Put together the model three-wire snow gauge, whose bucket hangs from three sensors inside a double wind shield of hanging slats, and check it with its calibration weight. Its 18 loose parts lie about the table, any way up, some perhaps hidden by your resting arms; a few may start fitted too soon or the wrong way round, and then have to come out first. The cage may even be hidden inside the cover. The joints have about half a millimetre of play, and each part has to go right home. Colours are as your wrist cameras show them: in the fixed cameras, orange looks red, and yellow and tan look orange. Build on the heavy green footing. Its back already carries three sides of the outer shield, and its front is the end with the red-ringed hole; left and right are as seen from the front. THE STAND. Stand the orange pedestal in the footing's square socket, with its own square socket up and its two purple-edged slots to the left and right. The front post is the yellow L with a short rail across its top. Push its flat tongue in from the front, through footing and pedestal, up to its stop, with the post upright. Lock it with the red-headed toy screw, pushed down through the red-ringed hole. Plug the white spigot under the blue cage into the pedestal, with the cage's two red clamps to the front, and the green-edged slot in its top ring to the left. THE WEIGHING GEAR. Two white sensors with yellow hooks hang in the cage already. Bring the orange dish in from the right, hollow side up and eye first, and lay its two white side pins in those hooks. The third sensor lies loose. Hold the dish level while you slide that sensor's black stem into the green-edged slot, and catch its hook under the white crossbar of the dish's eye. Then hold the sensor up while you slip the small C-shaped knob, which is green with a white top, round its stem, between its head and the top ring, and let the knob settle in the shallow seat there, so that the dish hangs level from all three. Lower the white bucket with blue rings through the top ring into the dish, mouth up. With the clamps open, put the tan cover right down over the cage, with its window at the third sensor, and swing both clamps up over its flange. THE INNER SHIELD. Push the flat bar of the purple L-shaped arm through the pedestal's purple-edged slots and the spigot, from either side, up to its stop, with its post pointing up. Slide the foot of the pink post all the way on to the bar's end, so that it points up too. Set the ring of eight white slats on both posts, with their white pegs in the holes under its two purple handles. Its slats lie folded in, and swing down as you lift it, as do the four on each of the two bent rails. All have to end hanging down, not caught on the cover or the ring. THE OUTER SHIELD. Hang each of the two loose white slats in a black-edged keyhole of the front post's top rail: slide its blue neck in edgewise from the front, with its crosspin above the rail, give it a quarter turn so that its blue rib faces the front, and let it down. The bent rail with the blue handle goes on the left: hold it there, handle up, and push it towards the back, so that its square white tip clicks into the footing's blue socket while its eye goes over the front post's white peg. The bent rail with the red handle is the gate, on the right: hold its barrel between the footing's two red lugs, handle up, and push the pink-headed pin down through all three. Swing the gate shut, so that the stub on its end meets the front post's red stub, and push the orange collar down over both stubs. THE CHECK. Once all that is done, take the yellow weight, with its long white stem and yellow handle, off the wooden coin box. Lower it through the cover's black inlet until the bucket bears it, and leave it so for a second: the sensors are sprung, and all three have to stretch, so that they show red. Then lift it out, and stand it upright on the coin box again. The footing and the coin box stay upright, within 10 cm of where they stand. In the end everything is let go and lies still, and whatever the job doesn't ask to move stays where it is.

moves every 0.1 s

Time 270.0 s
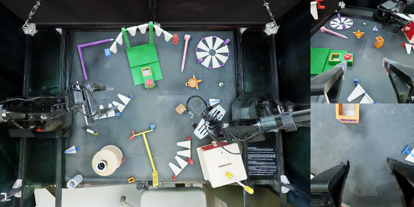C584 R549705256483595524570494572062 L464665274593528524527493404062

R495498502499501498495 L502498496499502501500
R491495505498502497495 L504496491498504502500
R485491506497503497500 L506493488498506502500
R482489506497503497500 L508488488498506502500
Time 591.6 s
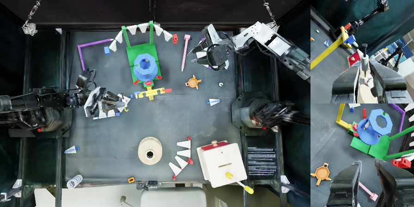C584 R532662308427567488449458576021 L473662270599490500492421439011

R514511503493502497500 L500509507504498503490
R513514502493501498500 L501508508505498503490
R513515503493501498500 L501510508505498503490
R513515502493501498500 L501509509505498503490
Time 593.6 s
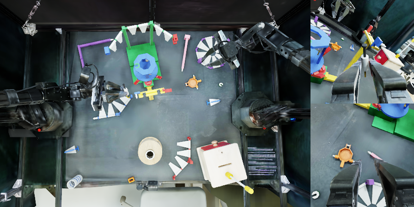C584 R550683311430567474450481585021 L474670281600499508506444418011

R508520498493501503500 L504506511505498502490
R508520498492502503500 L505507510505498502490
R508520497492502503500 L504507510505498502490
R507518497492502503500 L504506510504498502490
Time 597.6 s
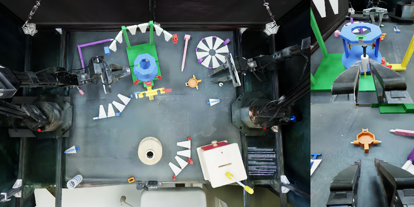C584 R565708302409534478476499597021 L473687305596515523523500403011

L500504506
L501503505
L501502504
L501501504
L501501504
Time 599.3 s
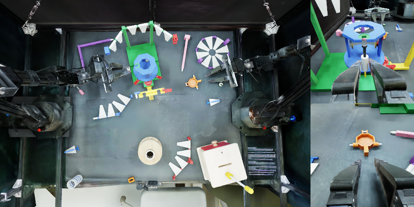C584 R562710301409534478476499597021 L473687307596515524524501403011

R491504497
R492504498
R493503497
R494503498
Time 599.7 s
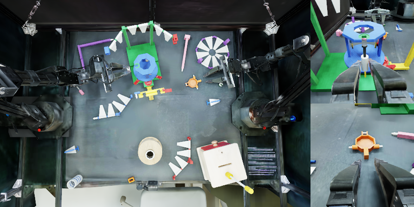C584 R559710301409534478476499597021 L473687307596515524524501403011

R494502497
R494502497
R495503497
R495503497
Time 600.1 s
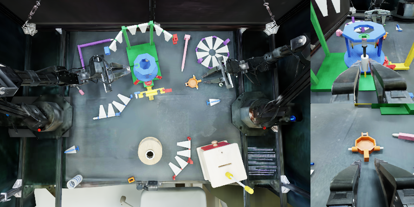C584 R558711300409534478476499597021 L473687307596515524524501403011

R495503497
R496502498
R496502498
R496503498
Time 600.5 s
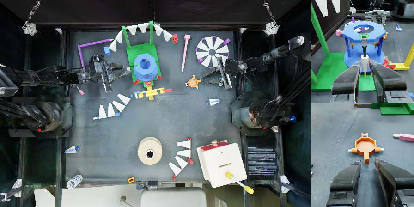C584 R556711300409534478476499597021 L473687307596515524524501403011

R495503497
R495502497
R495503497
R495503497
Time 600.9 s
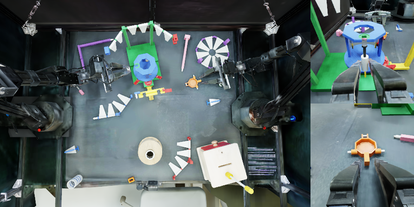C584 R555712299409534478476499597021 L473687307596515524524501403011

R495502498
R497502498
R499501498
hold
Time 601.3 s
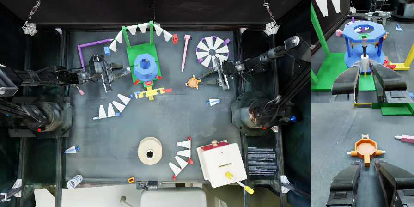C584 R554712299409534478476499597021 L473687307596515524524501403011

hold
R499501498
hold
hold
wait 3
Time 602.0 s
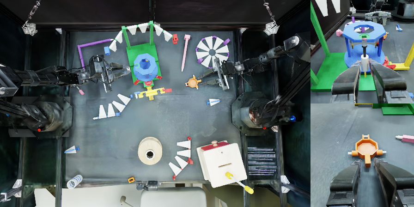C584 R554713299409535478476499597021 L473687307596515524524501403011

R500500500500500500479
R500500500500500500479
R500500500500500500492
R500500500500500500493
R500500500500500500493
R500500500500500500493
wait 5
R500485500
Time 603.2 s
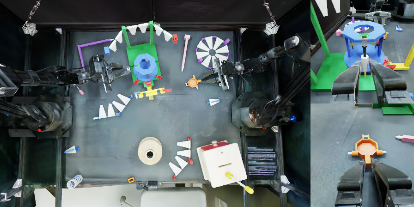C584 R554713299409535478476499597008 L473687307596515524524501403011

R500470501
R489462512501501499493
R477461523502501498493
R475472521503500498493
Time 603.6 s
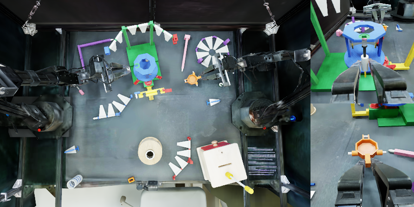C584 R550702301410537478477502597008 L473687307596515524524501403011

R480481519504500500493
R484487517504501500493
R485488516503501501493
R484488515503501501493
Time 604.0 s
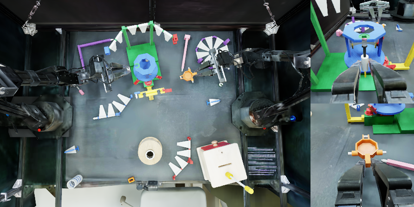C584 R545699304410538478476501597008 L473687307596515524524501403011

R484488516503502501493
R484487516503502501493
R484487516503502501493
R483488516503501501493
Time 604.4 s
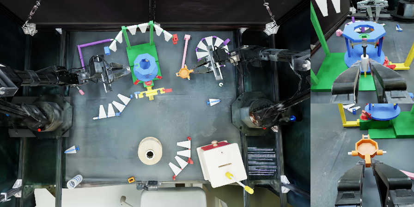C584 R540696307410538479478501597008 L473687307596515524524501403011

R482489515503501501493
R481489514502501502493
R481490514502502502493
R481491513502502502493
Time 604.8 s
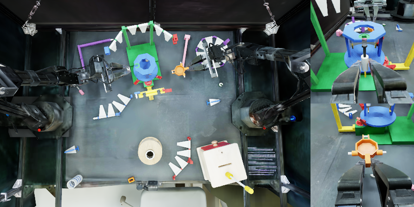C584 R534695309410538480478500598008 L473687307596515524524501403011

R481492513502502502493
R481491513502502502493
R482492513
R486493512
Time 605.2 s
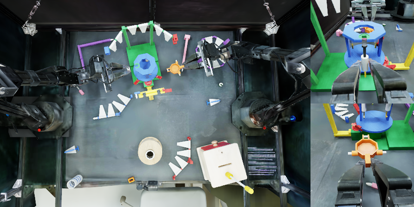C584 R529694311409538481479499598008 L473687307596515524524501403011

R487493511
R486493510
R485494509501502502493
R485494509
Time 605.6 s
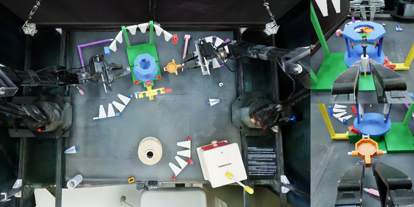C584 R526694312409537481479499598008 L473687307596515524524501403011

R486493509
R487493509
R488493509
R488494509501501502493
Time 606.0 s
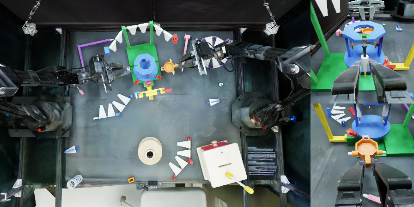C584 R523694312409537481480499598008 L473687307596515524524501403011

R489493508
R489492509
R490493508
R491493508501502502493
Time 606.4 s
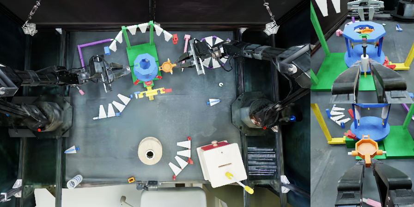C584 R521694312409537481480500598008 L473687307596515524524501403011

R491493508501502503493
R491493508
R491493508
R490492509
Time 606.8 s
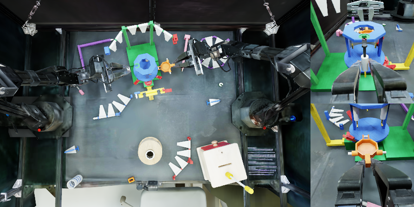C584 R519694313408536482481501598008 L473687307596515524524501403011

R491492508
R490492508
R491492508
R491492508
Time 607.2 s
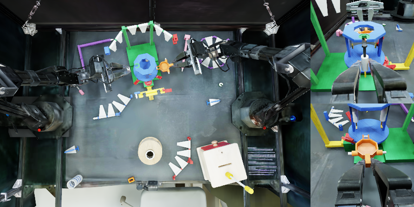C584 R518694313408536482481500598008 L473687307596515524524501403011

R492492508
R493493507
R494492507
R495492508
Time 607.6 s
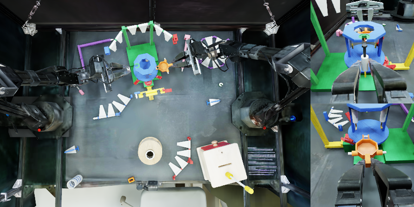C584 R517694313408536482481500598008 L473687307596515524524501403011

R495492508
R495492507
R496494505
R498496503
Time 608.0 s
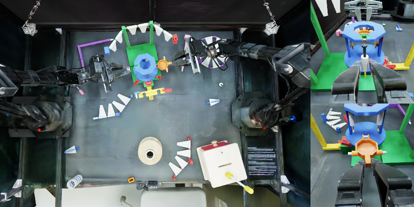C584 R516693314408535483481499598008 L473687307596515524524501403011

R499497502
R499497501
R500498501
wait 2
R498499500
R497499500
R495500499
